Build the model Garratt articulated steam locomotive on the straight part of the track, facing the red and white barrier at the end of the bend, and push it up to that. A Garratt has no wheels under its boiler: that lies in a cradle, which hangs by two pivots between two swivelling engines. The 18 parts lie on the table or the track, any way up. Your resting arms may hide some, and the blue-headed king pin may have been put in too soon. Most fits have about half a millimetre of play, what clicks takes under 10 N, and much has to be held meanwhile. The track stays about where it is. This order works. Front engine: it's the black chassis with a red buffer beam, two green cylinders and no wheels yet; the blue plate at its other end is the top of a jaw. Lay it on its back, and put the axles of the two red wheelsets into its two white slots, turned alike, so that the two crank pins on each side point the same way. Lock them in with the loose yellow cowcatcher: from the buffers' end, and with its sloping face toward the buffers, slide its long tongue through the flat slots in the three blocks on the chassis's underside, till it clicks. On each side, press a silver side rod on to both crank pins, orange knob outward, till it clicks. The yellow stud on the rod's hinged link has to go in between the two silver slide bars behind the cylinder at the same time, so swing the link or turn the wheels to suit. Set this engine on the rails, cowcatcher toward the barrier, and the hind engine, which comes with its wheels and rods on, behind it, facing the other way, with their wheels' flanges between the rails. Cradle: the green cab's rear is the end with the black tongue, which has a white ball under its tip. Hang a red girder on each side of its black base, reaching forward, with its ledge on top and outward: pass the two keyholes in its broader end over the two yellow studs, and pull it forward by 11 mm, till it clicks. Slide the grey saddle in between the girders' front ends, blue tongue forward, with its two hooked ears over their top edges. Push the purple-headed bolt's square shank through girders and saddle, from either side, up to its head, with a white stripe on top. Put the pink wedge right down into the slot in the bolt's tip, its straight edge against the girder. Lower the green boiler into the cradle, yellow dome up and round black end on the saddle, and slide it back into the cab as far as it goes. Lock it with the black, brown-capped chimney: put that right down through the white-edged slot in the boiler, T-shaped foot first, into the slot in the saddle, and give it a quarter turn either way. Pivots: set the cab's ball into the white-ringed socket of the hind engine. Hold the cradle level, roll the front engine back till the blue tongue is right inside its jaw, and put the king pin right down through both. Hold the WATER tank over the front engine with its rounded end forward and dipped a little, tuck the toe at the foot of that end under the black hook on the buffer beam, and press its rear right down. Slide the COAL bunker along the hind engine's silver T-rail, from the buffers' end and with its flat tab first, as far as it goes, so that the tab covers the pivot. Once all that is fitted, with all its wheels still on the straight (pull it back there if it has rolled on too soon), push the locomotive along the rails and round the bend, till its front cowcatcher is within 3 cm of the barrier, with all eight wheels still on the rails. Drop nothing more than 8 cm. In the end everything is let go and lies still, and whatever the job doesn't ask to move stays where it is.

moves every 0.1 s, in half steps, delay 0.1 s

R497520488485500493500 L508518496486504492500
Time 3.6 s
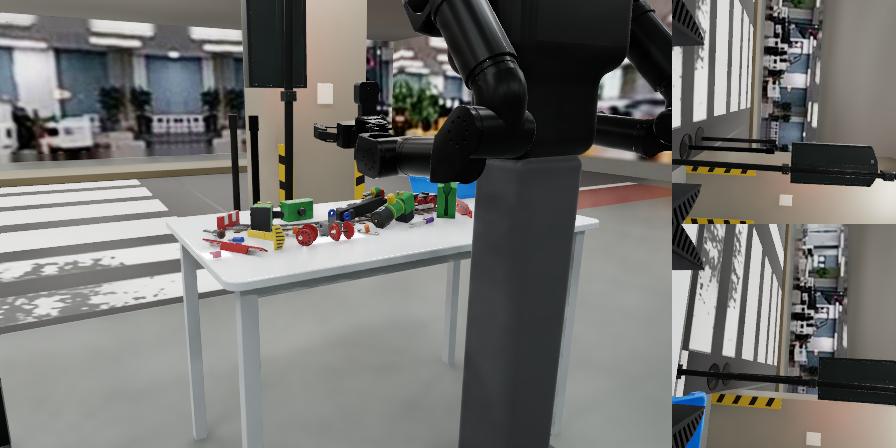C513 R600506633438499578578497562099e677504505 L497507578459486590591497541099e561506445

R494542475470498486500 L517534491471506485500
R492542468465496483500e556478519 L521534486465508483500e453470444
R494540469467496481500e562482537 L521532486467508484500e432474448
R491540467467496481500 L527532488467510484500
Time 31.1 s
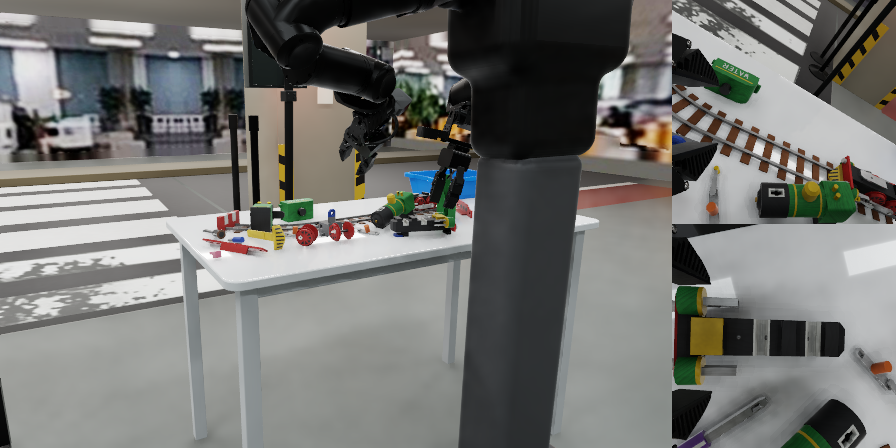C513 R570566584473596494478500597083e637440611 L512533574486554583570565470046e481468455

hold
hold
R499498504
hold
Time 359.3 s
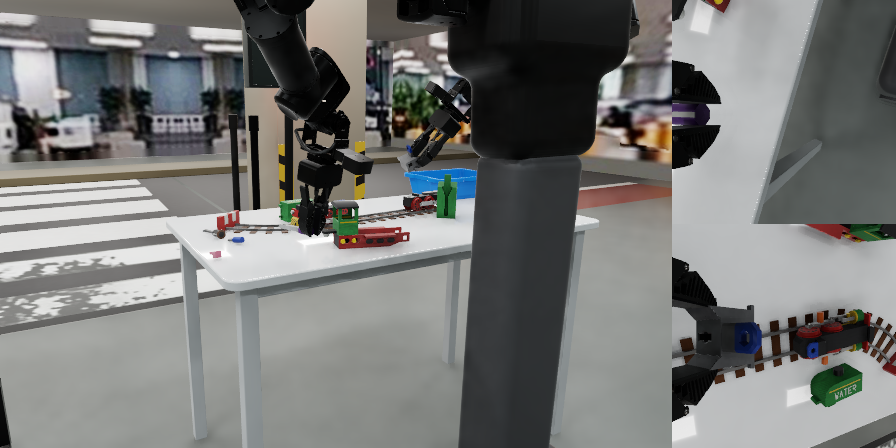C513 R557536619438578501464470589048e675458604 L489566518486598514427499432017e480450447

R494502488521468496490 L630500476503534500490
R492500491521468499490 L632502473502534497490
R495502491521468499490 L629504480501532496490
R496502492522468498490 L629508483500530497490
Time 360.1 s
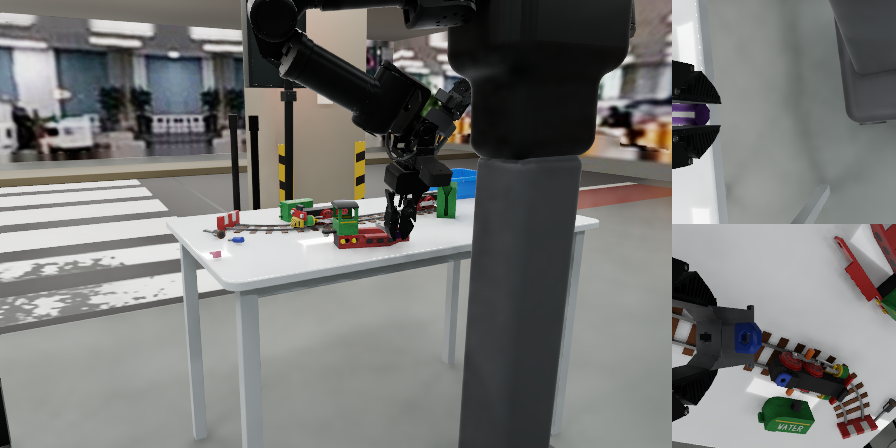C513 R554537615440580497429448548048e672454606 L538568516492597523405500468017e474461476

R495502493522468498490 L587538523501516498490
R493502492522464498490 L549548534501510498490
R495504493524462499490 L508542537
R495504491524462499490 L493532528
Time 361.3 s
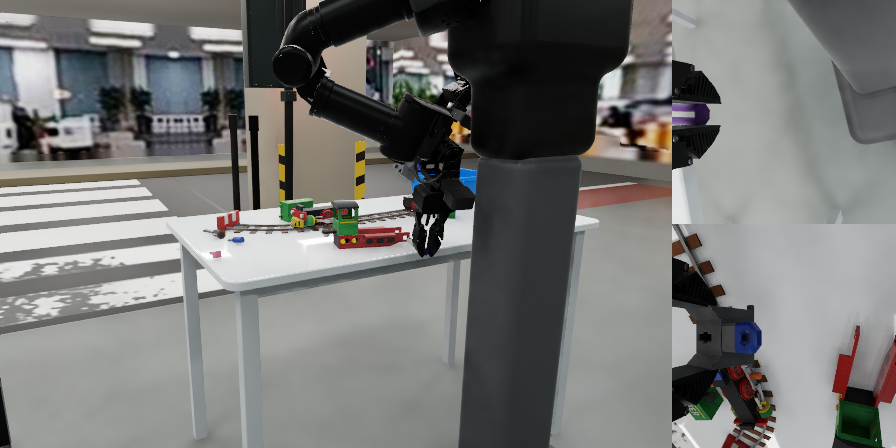C513 R551541604444583494423446465048e661448610 L552580523494597525403500477017e481476500

hold
hold
R497508482508484499490
R493518464516470500490
R492522455518466499490
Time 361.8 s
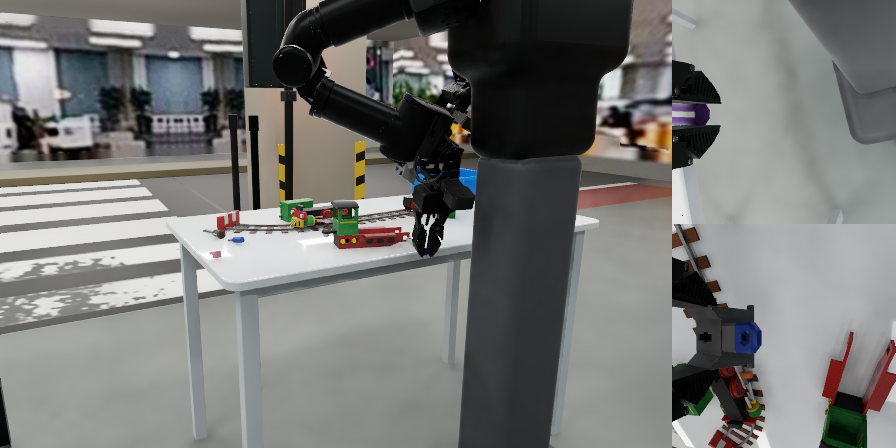C513 R550542602445583494426448457048e659448610 L552580524494597525403500477017e481476500

R494522457520466501490
R493522454520466501490
R495522455518466499490
R493522454518466499490
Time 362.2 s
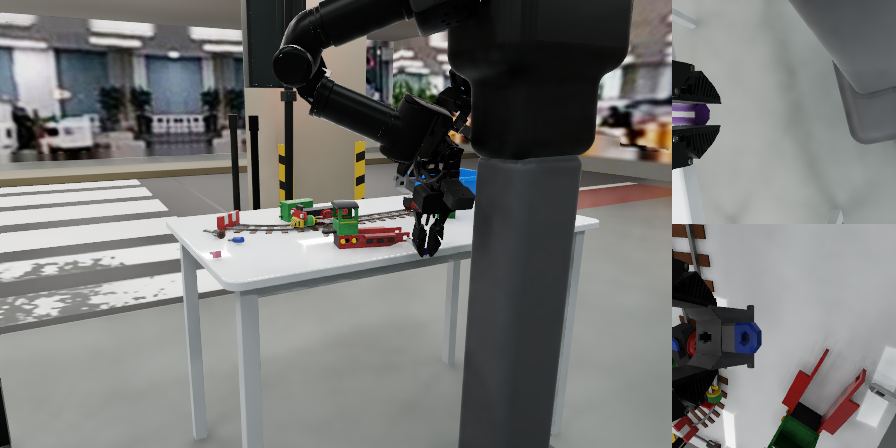C513 R548547593446584493440456432048e653448611 L552580524494597525403500477017e481476500

R494520457520466501490
R496522453517466501490
R495522455517466501490
R494522457518466499490
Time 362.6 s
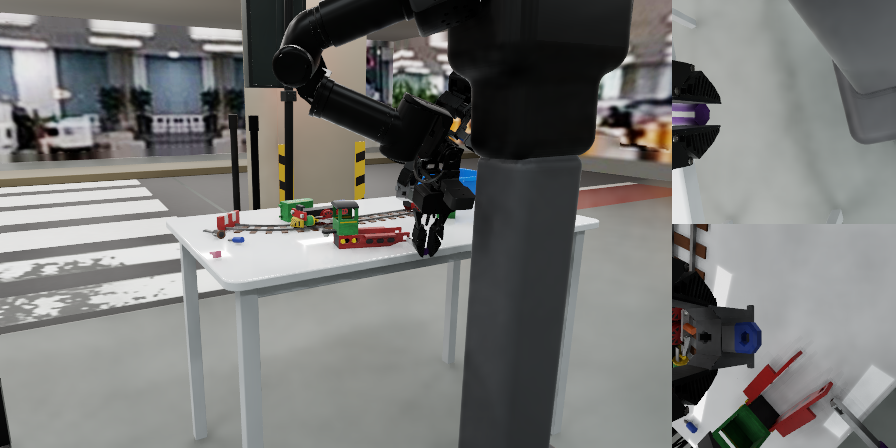C513 R547551584448585492460467414048e646448611 L552580524494597525403500477017e481476500

R493522454517466501490
R494522457517464501490
R498524455517464501490e451494494
R495522458519466502490
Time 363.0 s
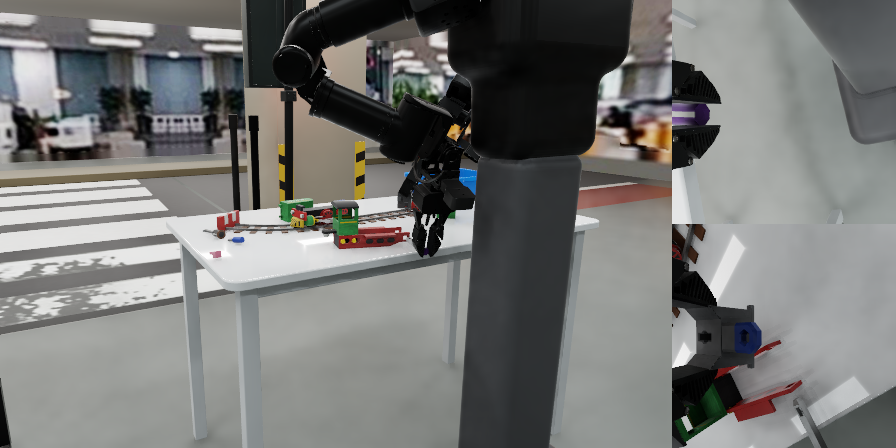C513 R545556575449586490485479403048e637448611 L552580524494597525403500477017e481476500

R496520461517468501490
R497514475511480499490
R498510483508484499490
R498512486510484500490
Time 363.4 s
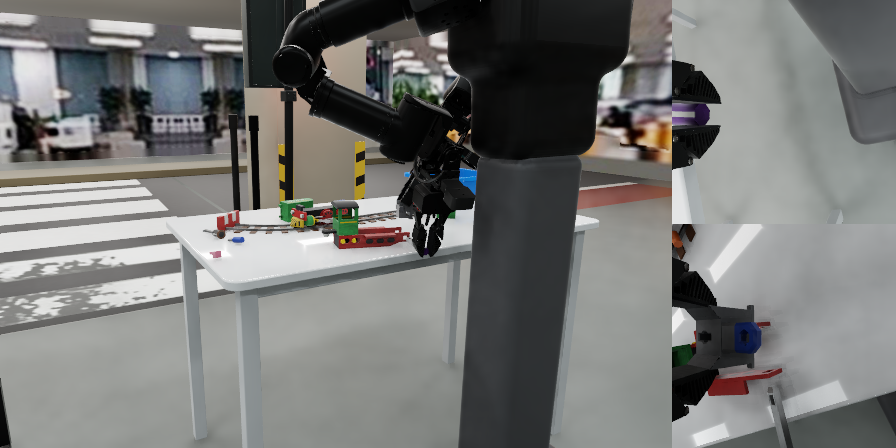C513 R544560568451586489504489401048e629448609 L552580524494597525403500477017e481476500

R498510483510484500490
R498510486507488501490e493516497
R499508489506490499490e498518499
R496508489504492501490
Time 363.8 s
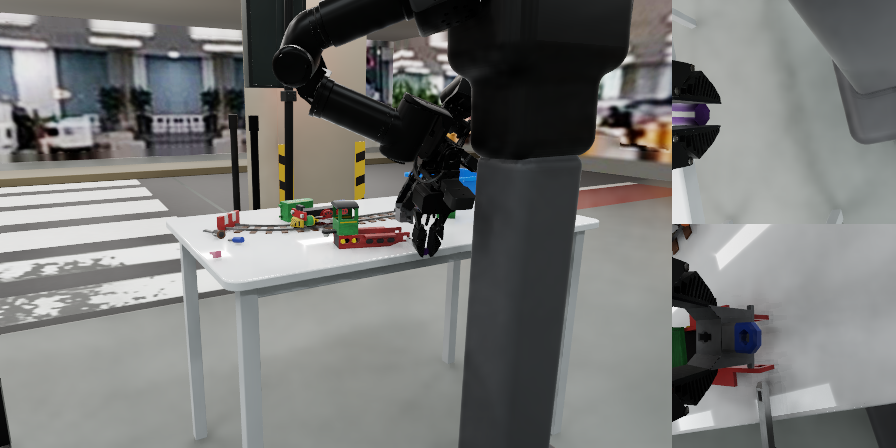C513 R544562564452587489515495401048e625449608 L552580524494597525403500477018e481476500

R493506489506490502490
R498506490504492501490
R501506496503494500490
R501504498e507516501
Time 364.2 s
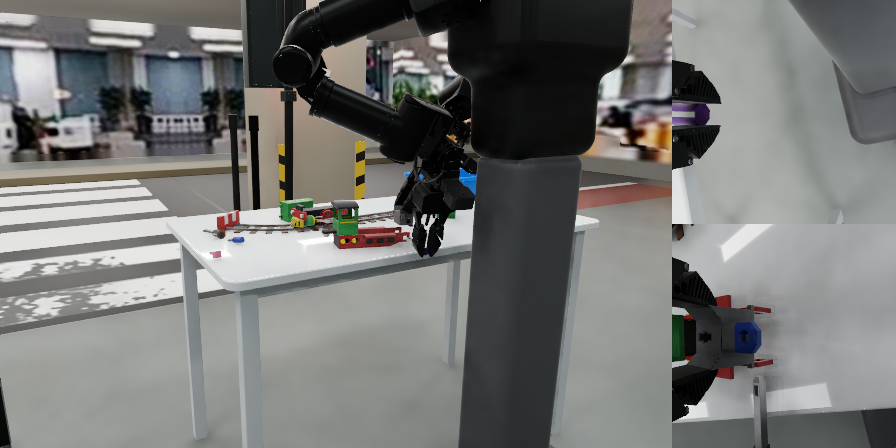C513 R543563562452587488521499402048e624450607 L552580524494597525403500477018e481476500

Re509516502
hold
hold
hold
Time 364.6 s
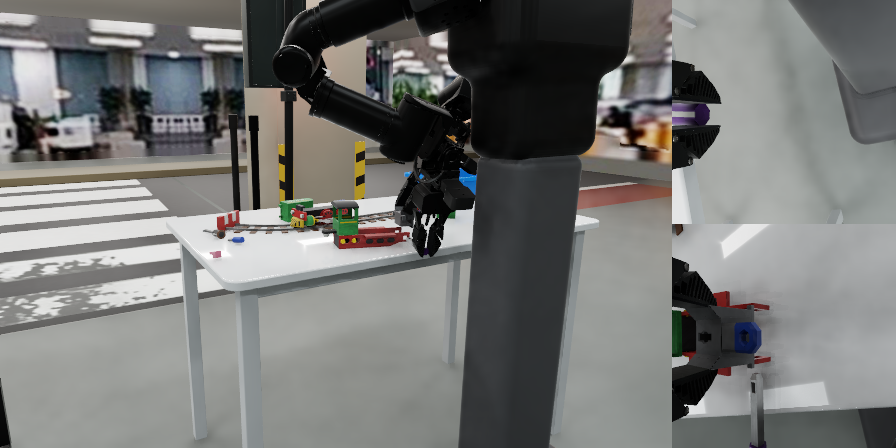C513 R543563561452587488523499403048e624452607 L552580524494597525403500477018e481476500

hold
hold
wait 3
R498506499510498503490
R498514496521498506490
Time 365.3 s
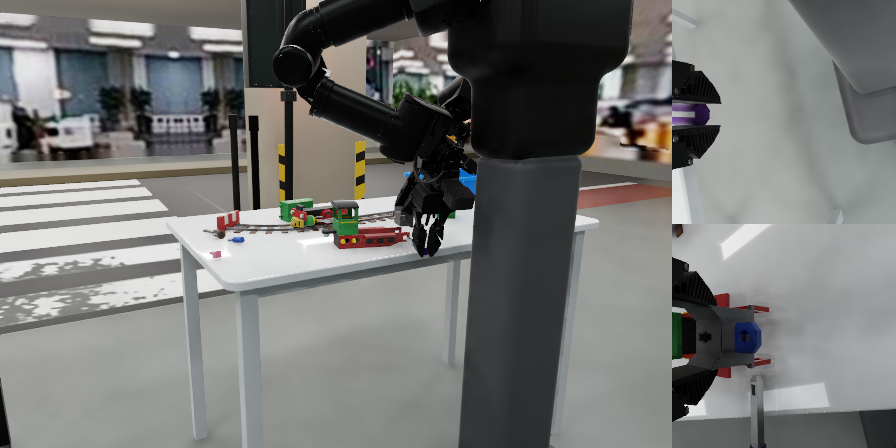C513 R543563563452587490522501402048e624452607 L552580524494597525403500477018e481476500

R503514484513496503490
R505512484504498501490
R502508497e511526499
R503508493e516528500
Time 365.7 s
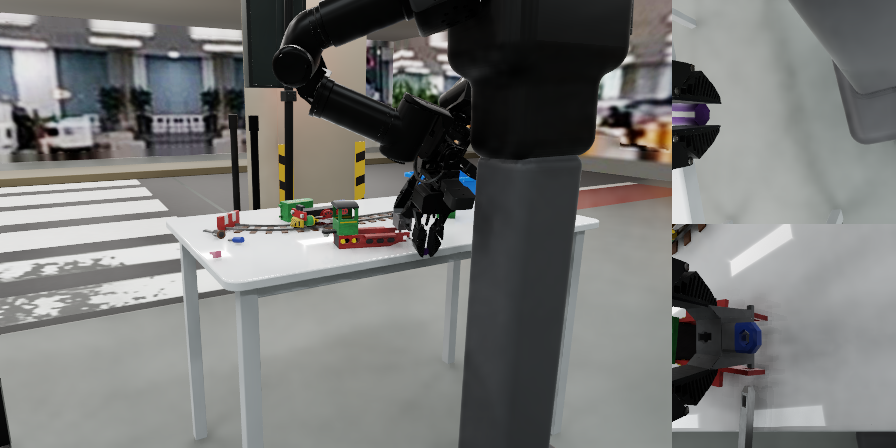C513 R543565562449586497523510403048e622455606 L552580524494597525403500477018e481476500

R501504496
R497504498
R500504500
R501502496
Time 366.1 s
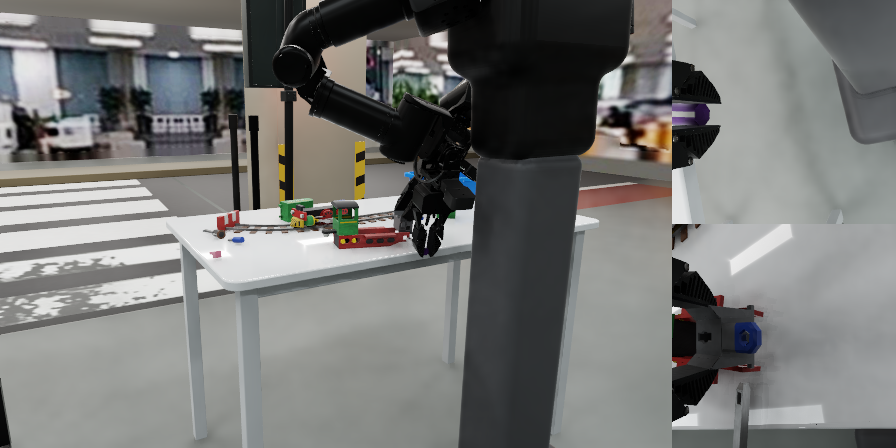C513 R543566562449586497522510403048e624458606 L552580524494597525403500477018e481476500

R501500496e511518499
R502500494e513520500
R499502494496500499490
R498502496494498498490
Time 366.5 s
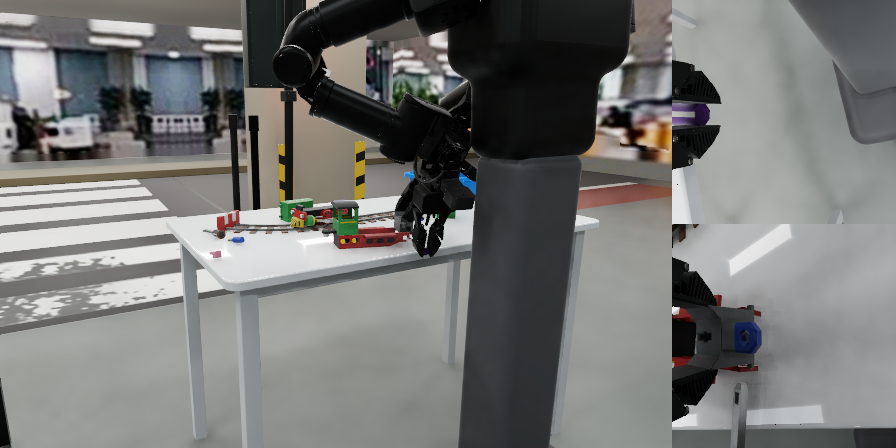C513 R543567561450586497523510403048e626461606 L552580524494597525403500477018e481476500

R499504502493500499490
R499502504491500498490e514508501
R499502504491500498490
R496502502491500498490
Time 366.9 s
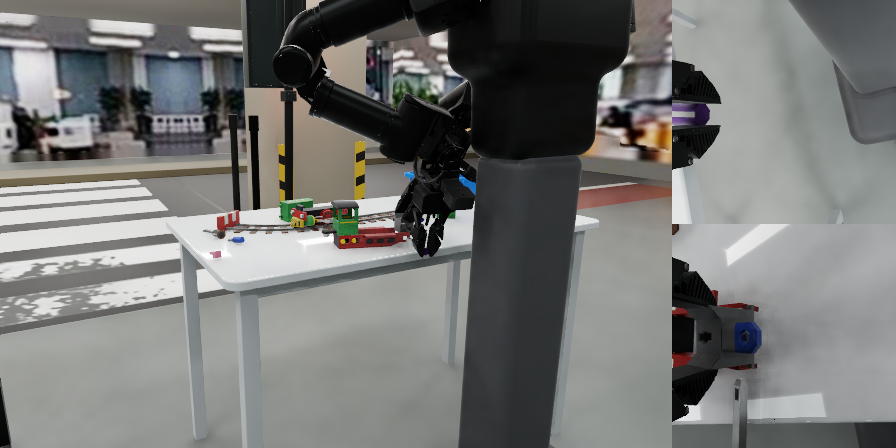C513 R543568562451587492523504403048e627461606 L552580524494597525403500477018e481476500

R497506500494500498490
R499506502
R500506497
R501508496
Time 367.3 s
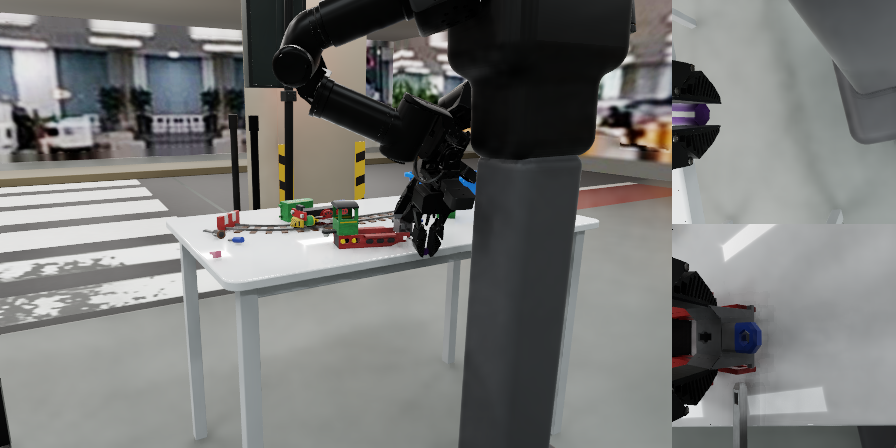C513 R543568562452587490523501403048e628462606 L552580524494597525403500477018e481476500

R501506496e507512498
R501504496e508510499
R498500496
hold
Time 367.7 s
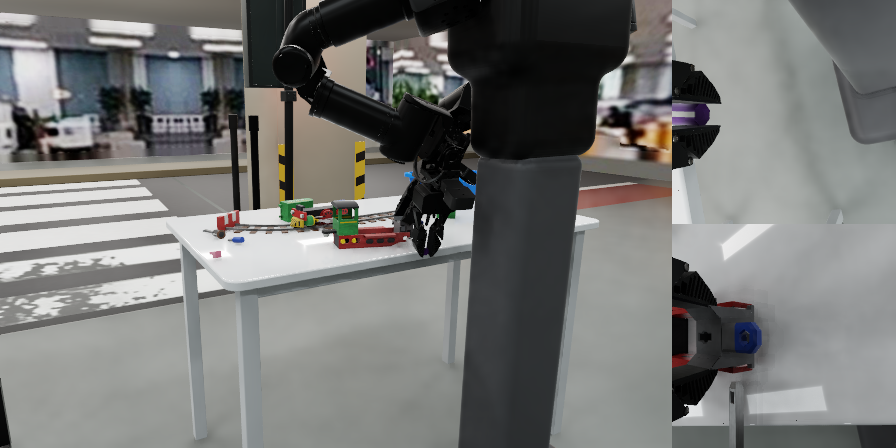C513 R543570562452587489523501403048e629464606 L552580524494597525403500477018e481476500

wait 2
R501500496
R501500496503500502490
R499500494505498504490
R500502490506498502490
R502502491506500502490
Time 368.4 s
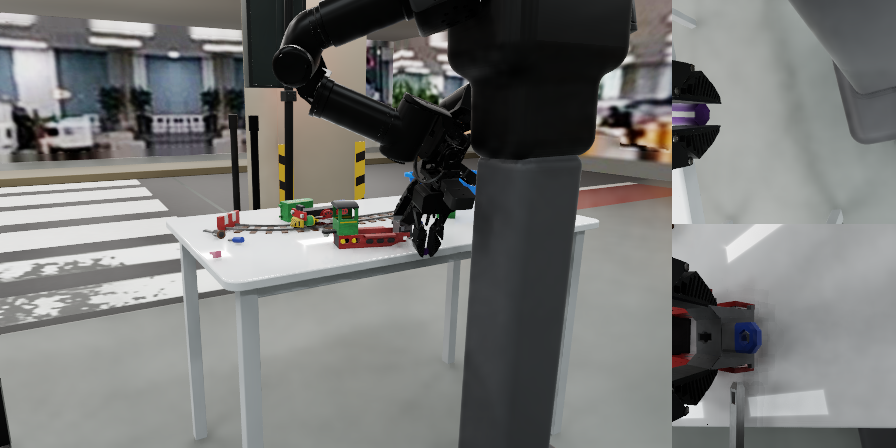C513 R543569562450586491523504403048e629464606 L552580524494597525403500477018e481476500

R503502487506498502490
R503504493
R502504494e508516496
R500506497e510516498
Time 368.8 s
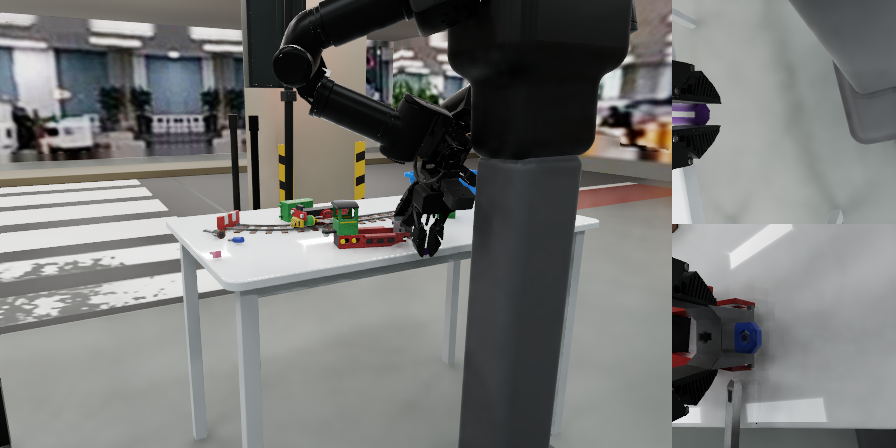C513 R543570561450586494524508403048e628465605 L552580524494597525403500477018e481476500

R500506497
R500504500
R500504500
hold
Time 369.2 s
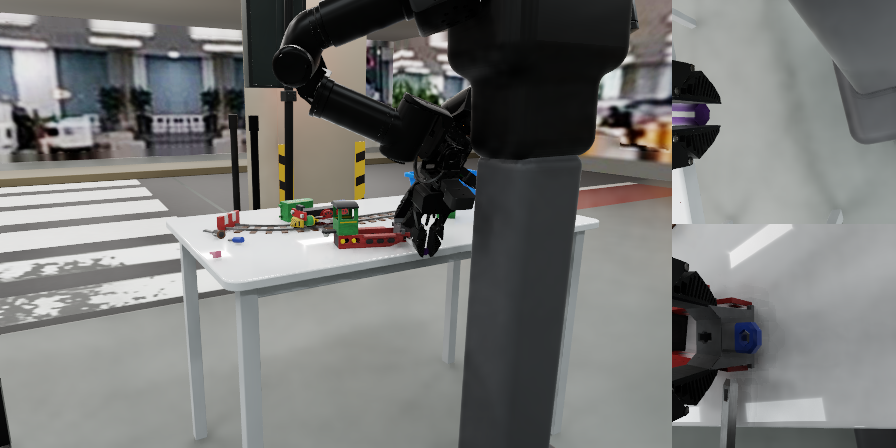C513 R543571561450586494524507403048e629467605 L552580524494597525403500477018e481476500

R499502502
R500502503
R499502504
R499500504
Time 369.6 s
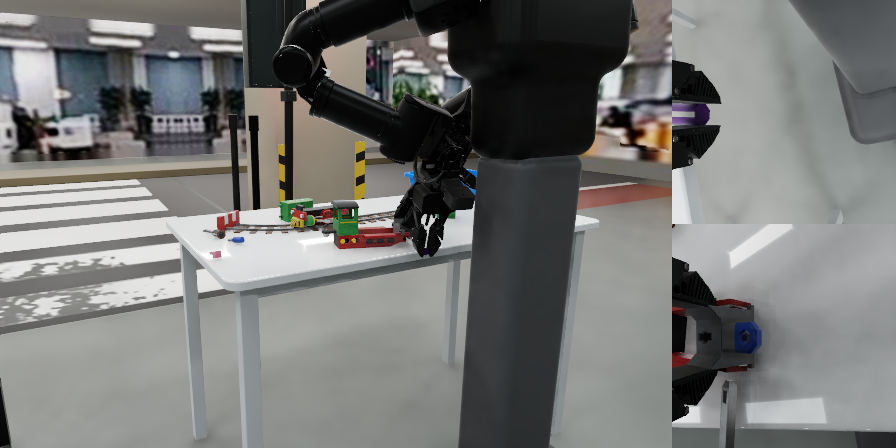C513 R543571561450586494524507403048e629468605 L552580524494597525403500477018e481476500

R498500506e510508500
R498500506e511510499
R499500504
R499500504
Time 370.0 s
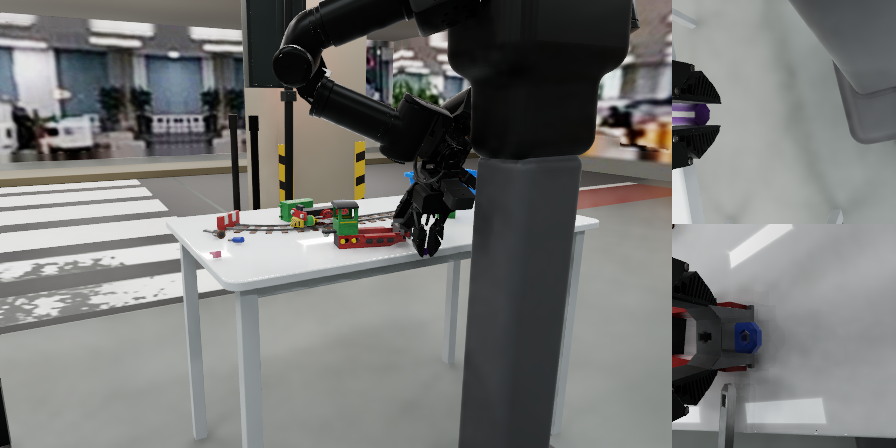C513 R542571562450586494524507403048e630469605 L552580524494597525403500477018e481476500

R499500504
R499502504496500499490
R499502504490500497490
R499504507491502498490
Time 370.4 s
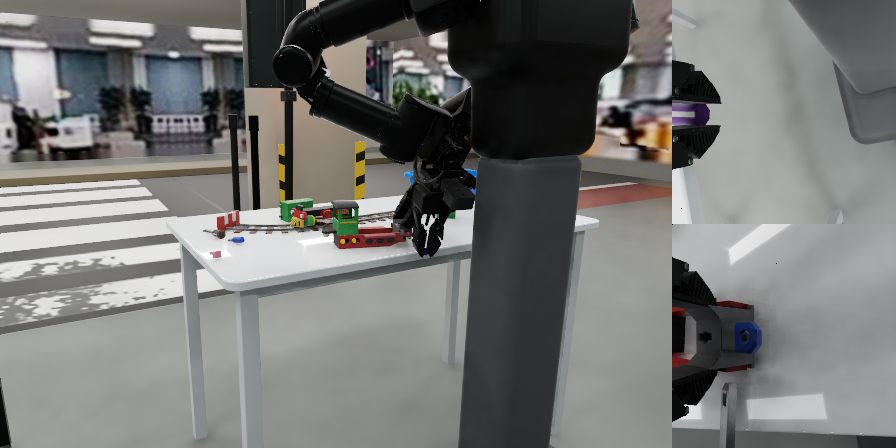C513 R542571562450586491525504403048e630469605 L552580524494597525403500477018e481476500

R502506507493502499490
R503508505494502498490
R503508505495500496490
R503508502
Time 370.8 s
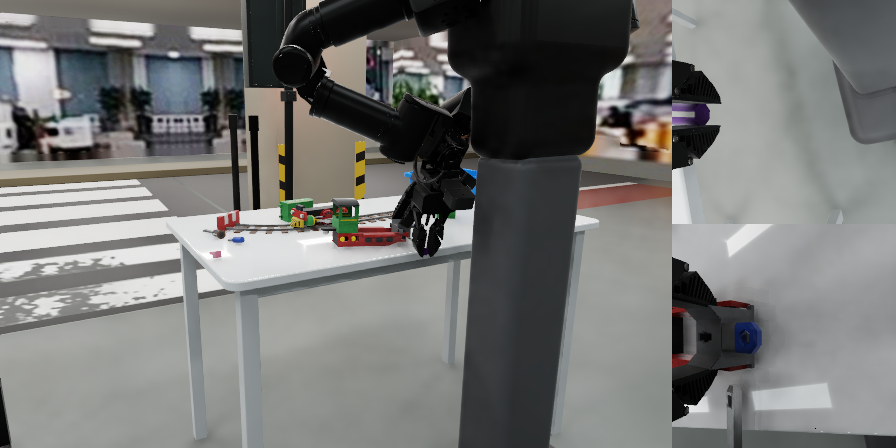C513 R542572562451586486524498403048e631468605 L552580524494597525403500477018e481476500

R504506501
R504504501
R504504501
R504504501
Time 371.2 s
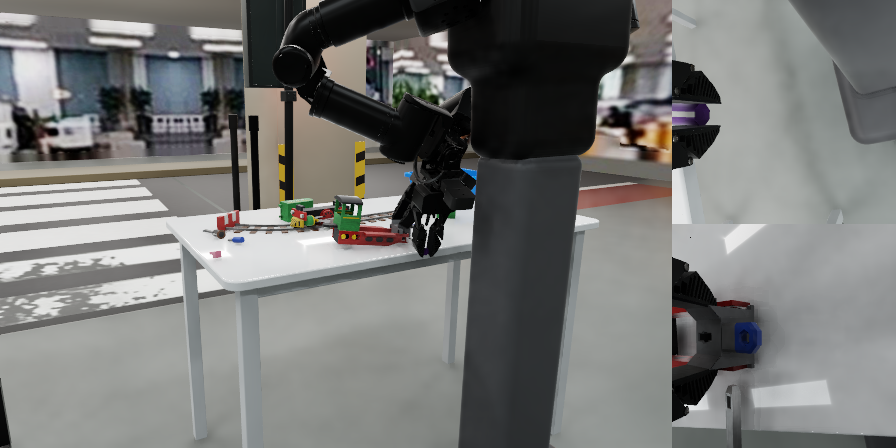C513 R542572562451586486524498403048e631468605 L552580524494597525403500477018e481476500

R504504501
R504504501
R504504501
R504504501
R504504501
R504504501
R504504501
R504504501
R504504501
R503502502
hold
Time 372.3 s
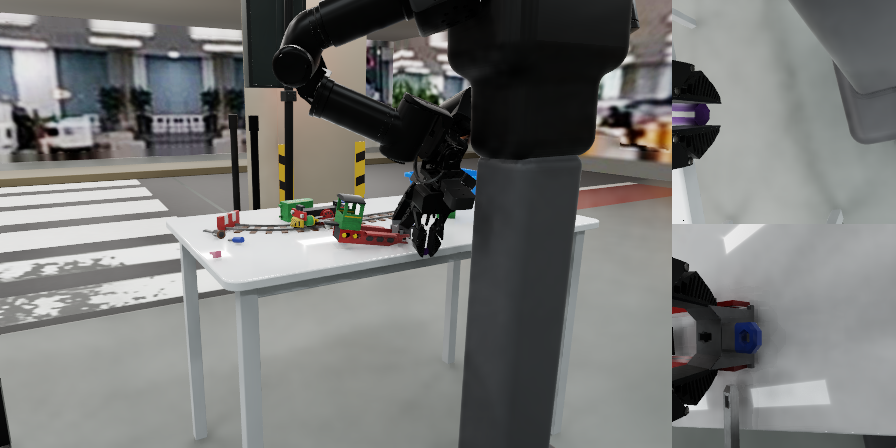C513 R542572562451586486524498403048e631468605 L552580524494597525403500477018e481476500

hold
hold
R501496498
R501490498
R498488499
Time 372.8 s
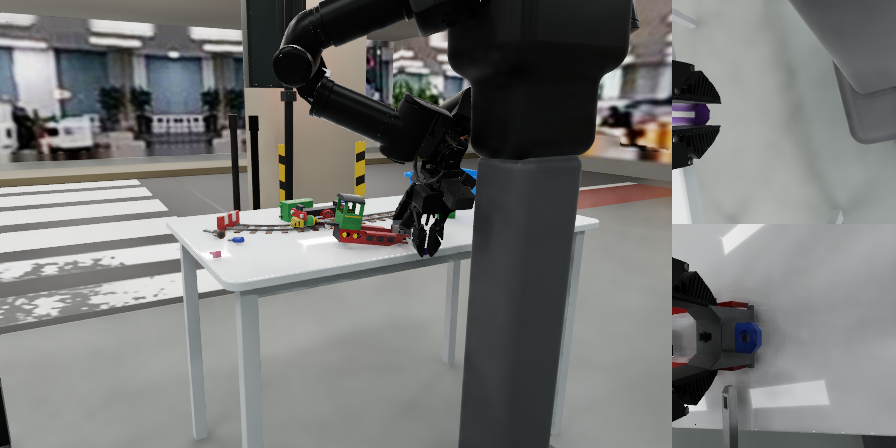C513 R543572563452587486524498403048e631468605 L552580524494597525403500477018e481476500

R496486499
R493484499
R490484500
R490488500
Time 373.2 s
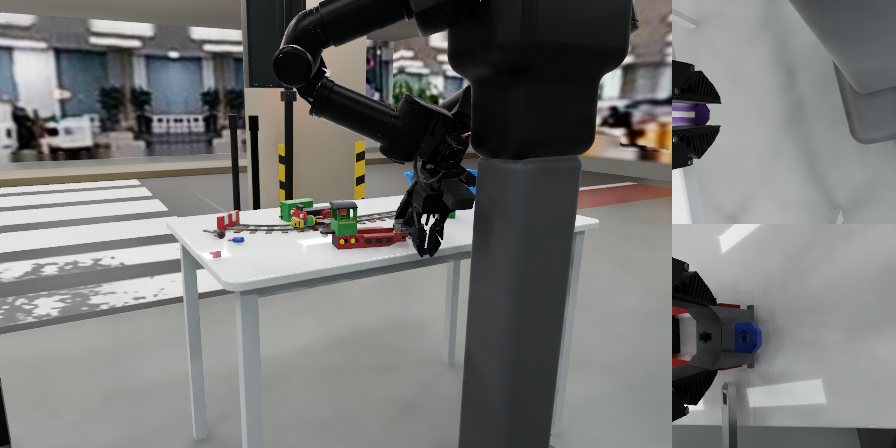C513 R544571563453587486524498403048e631467605 L552580524494597525403500477018e481476500

R490488500
R491490498
R491490498
R490490500
R493492499
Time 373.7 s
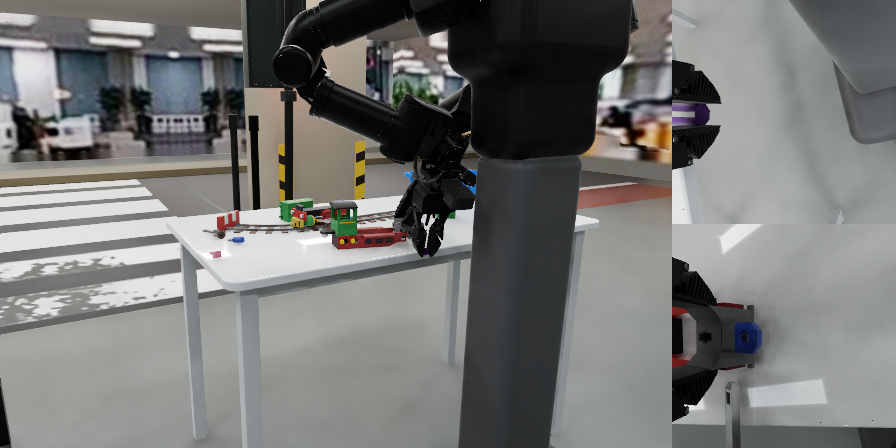C513 R543571562452587486524498403048e631467606 L552580524494597525403500477018e481476500

R496496499
hold
hold
hold
R499500502492500501490
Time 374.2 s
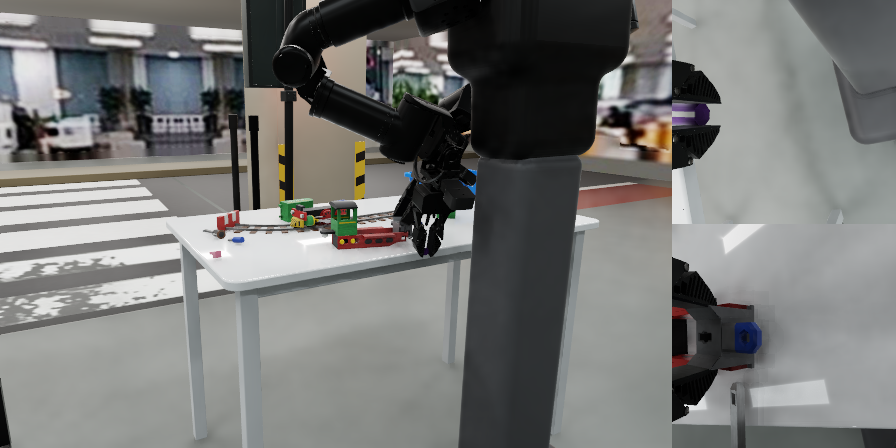C513 R542570562452586486524498403048e632467606 L552580524494597525403500477018e481476500

R498502503483498502490
R498506509490500502490
R499508507
R503510500
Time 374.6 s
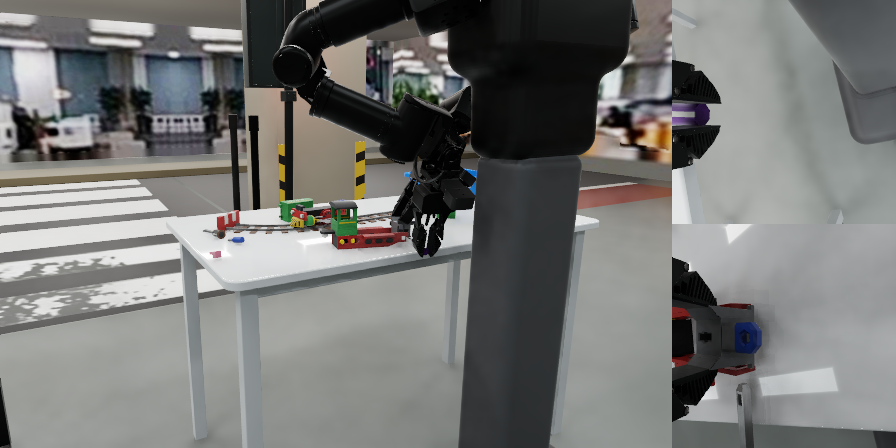C513 R542570563450584480525492404048e634467606 L552580524494597525403500477018e481476500

R503510500
R502510497
R502510497
R502506497
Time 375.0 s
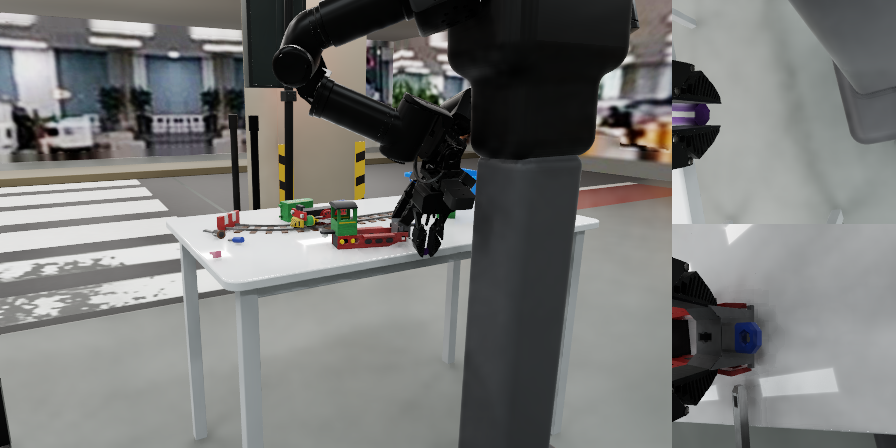C513 R542571563450584480525492403048e634468606 L552580524494597525403500477018e481476500

R504504495
R502504494
R503504493
R503502493
R502502491
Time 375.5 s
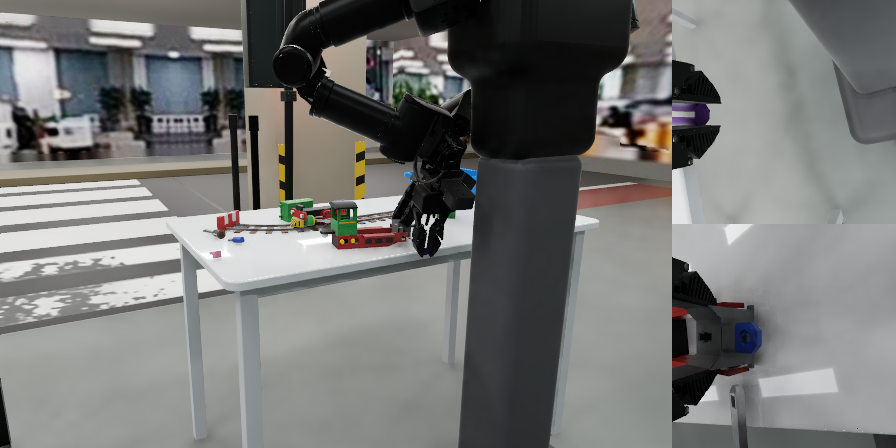C513 R542571563450584480525492403048e634468606 L552580524494597525403500477018e481476500

R502504494503498500490
R502506494509498502490
R503508493510500500490
R506508489507500501490
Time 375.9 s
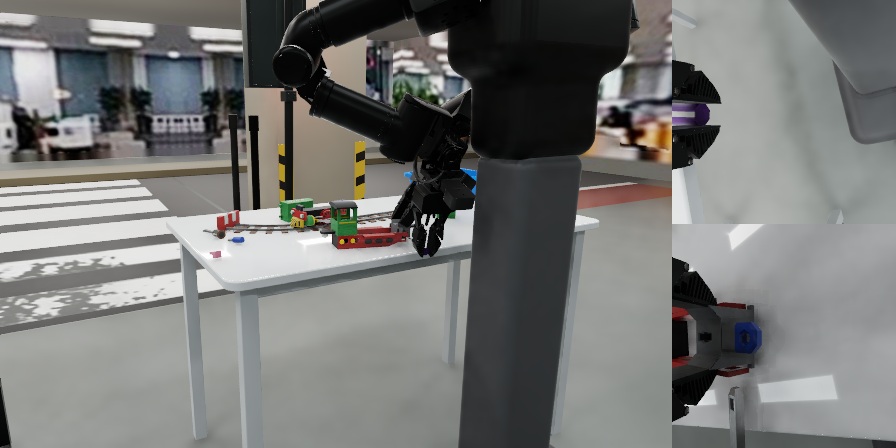C513 R541571563449584484525496403048e633468605 L552580524494597525403500477018e481476500

R506510492
R508512493504498498490
R508512496
R511510496
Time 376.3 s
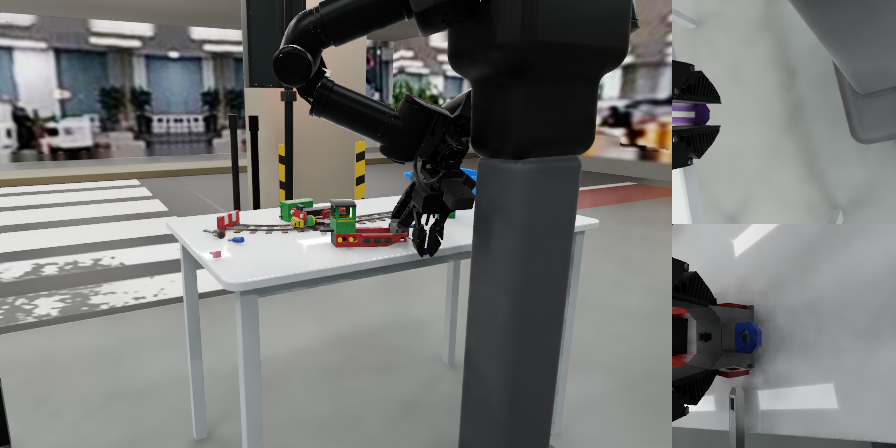C513 R541571562448584487525500403048e632469605 L552580524494597525403500477018e481476500

R510510498
R510510498
R510510498
R510508498
R510508498
R510508498
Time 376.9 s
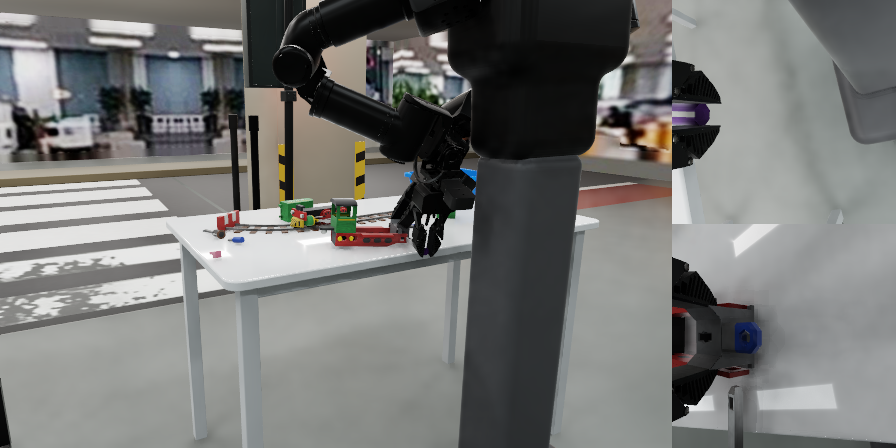C513 R541572562448584487525500403048e632469605 L552580524494597525403500477018e481476500

R510508498
R507508498
R503504500
hold
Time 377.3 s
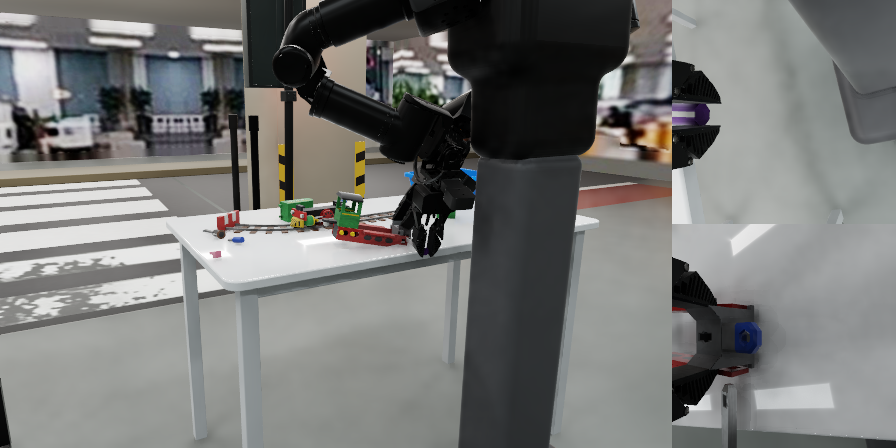C513 R542573562449585487525500403048e632469605 L552580524494597525403500477018e481476500

hold
R500496500
R500490500
R500488500
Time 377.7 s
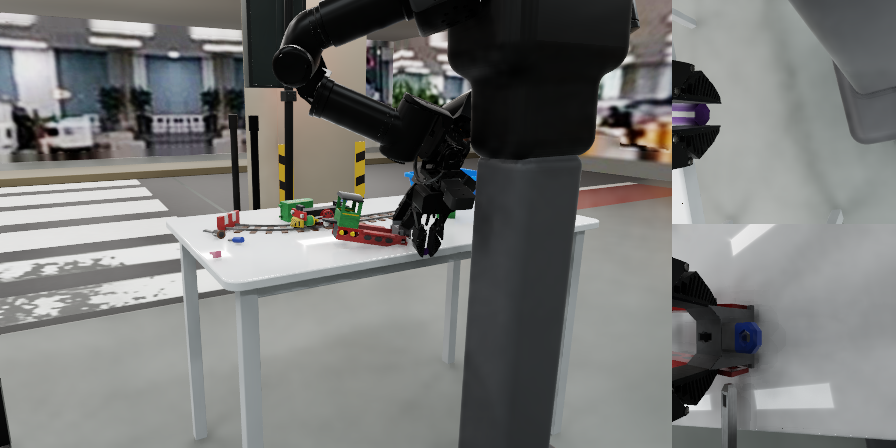C513 R542572562449585487525500403048e632469605 L552580524494597525403500477018e481476500

R495486503
R495488506
R496490505
R496492505
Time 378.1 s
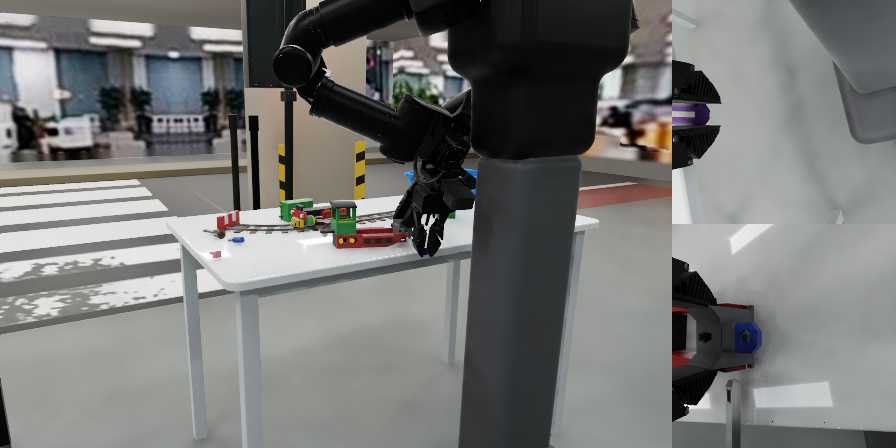C513 R543571561450585486526500403048e632468605 L552580524494597525403500477018e481476500

R495492503
R495492503
R493492505
R493492505
R493492505
R493492502
R494494501
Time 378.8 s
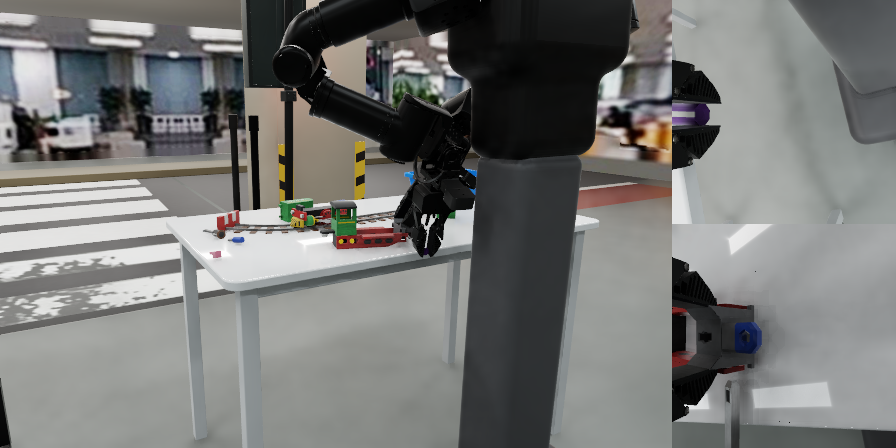C513 R543571562450585487525500403048e633468605 L552580524494597525403500477018e481476500

R496496502
hold
hold
hold
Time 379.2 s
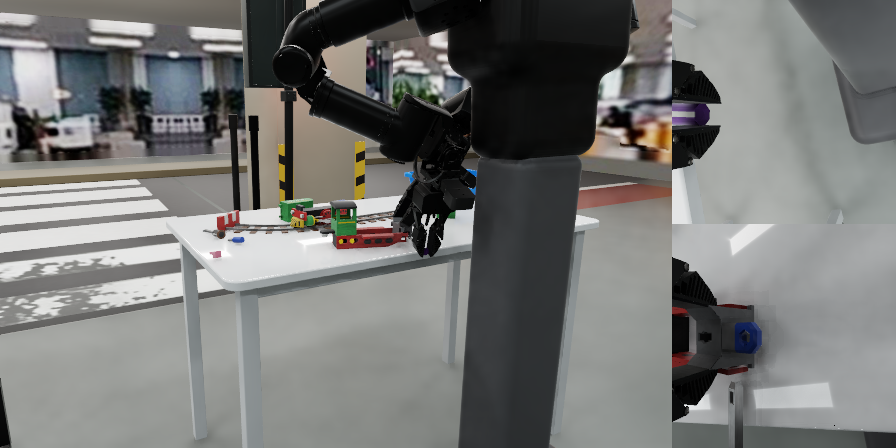C513 R542570562449585487525500403048e633468605 L552580524494597525403500477018e481476500

hold
R500500497504502501490
R499500494506506502490
R500500487507506501490
R500502484507504501490
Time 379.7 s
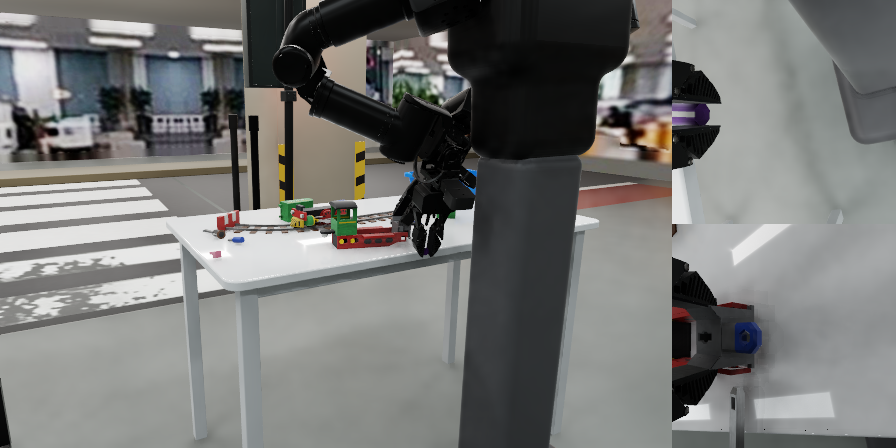C513 R542570563448585492522504403048e632469605 L552580524494597525403500477018e481476500

R498502483507504501490
R501502486506504499490
R501504486
R501506493
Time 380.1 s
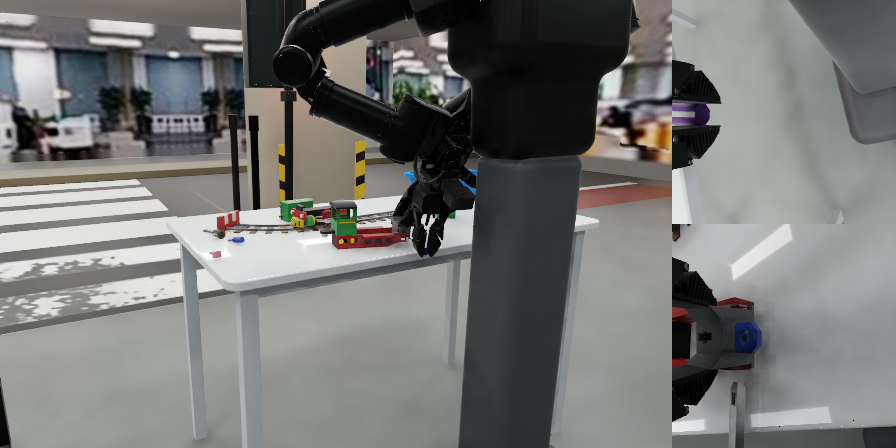C513 R542570561448585498519509402048e631470604 L552580524494597525403500477018e481476500

R501508496
R500508497
R501508496
R501508496e507516495
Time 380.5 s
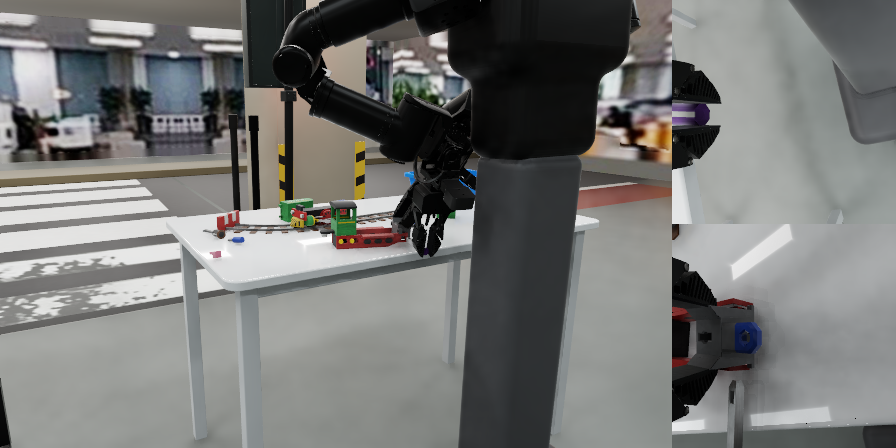C513 R542571560447585498519509402048e631471604 L552580524494597525403500477018e481476500

R501508498e507514495
R502504501
R502502504
R502502504
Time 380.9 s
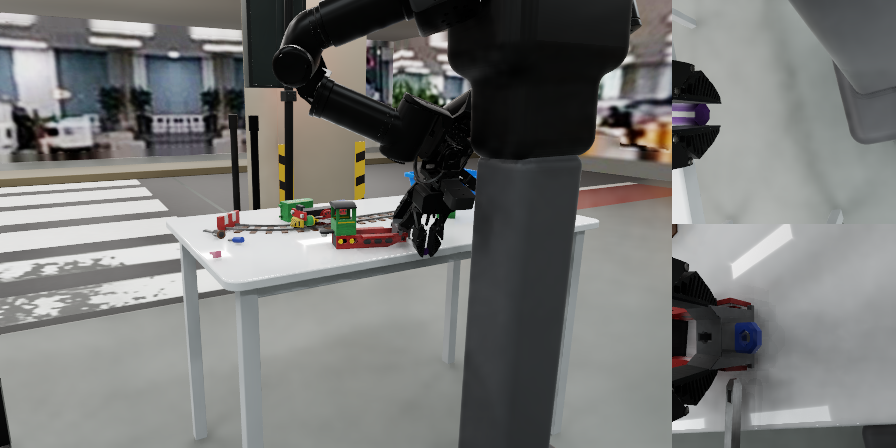C513 R542571560448585497519509402048e631473603 L552580524494597525403500477018e481476500

R499502504
R498502506
R499502507
R499502507
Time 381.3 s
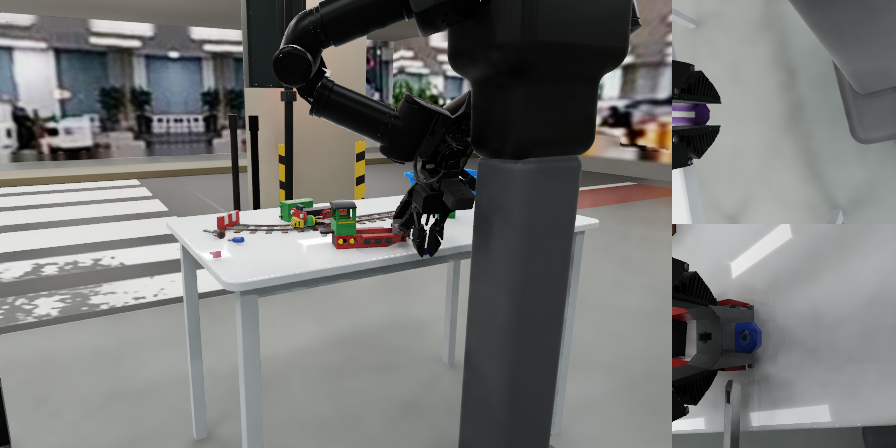C513 R542571560448585497519508402048e631472603 L552580524494597525403500477018e481476500

R499502507
R498502509
R498504509497502500490
R499506507493502499490
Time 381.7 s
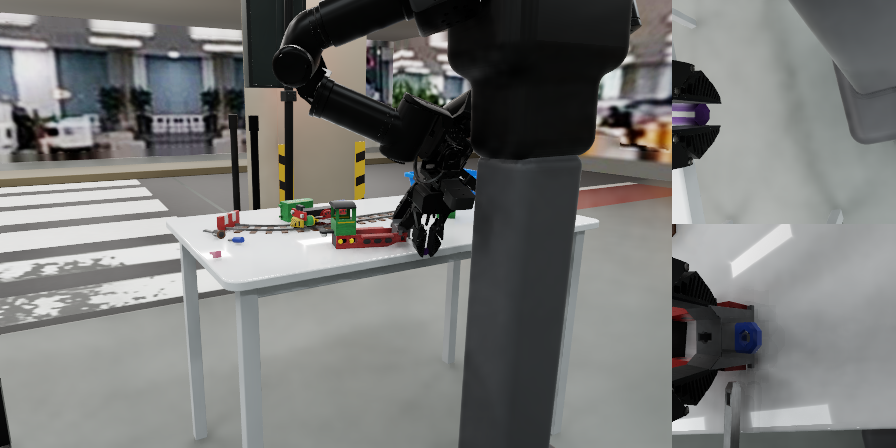C513 R542572561448585496519508402048e632472603 L552580524494597525403500477018e481476500

R501506506491500498490
R501506506493500497490
R503508505
R505510504497502498490e508510496
